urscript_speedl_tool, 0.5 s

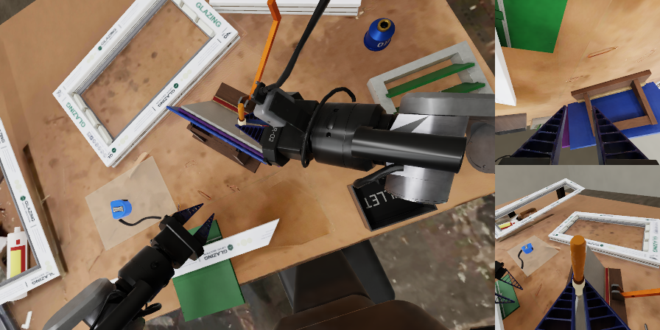R -109 437 114, -91 34 24, 30 12 95, 12. L -244 605 -70, 33 76 56, -70 -20 68, 37. Camera 692, -22 97 8, 98 22 0

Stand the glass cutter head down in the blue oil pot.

speedl(in_tool([0.002, 0.098, -0.060, -0.23, -0.09, 0.21]), a=5) # right
rq_move(255) # right
speedl(in_tool([0.033, -0.001, 0.004, 0.02, 0.35, 0.05]), a=5) # left
rq_move(163) # left
